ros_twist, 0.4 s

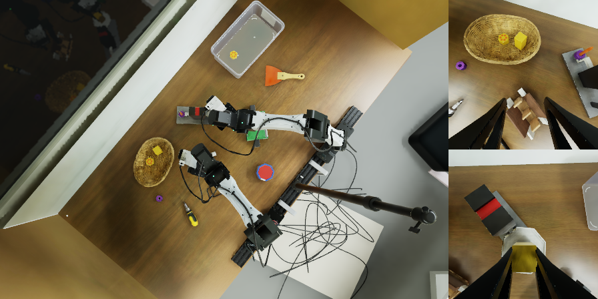R 488 -4 126, 56 -2 -83, -4 -100 0, 28. L 435 219 149, 53 21 -82, 36 -93 0, 53. Camera 314 157 1424, 4 -5 -100, -77 -64 0

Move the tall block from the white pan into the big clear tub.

right_twist: {linear: {x: 0.016, y: -0.067, z: 0.125}, angular: {x: 0.00, y: -0.06, z: 0.00}}
right_gripper: {position: 0.000}
left_twist: {linear: {x: 0.000, y: 0.000, z: 0.000}, angular: {x: 0.00, y: 0.00, z: 0.00}}
left_gripper: {position: 0.054}
